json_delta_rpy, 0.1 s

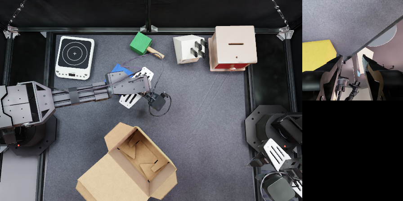R -120 -305 230, -28 38 -88, -81 -58 0, 34. L 165 73 62, 14 23 -96, 83 -55 -1, 24. Camera -3 -1 857, 14 0 -99, 0 -100 0

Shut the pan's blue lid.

{"right": {"position": {"x": 0.0, "y": -0.3, "z": -0.1}}, "left": {"position": {"x": -1.5, "y": -1.3, "z": -4.7}, "rotation": {"roll": 2.2, "pitch": -1.7, "yaw": -0.1}, "grip": 0.00}}
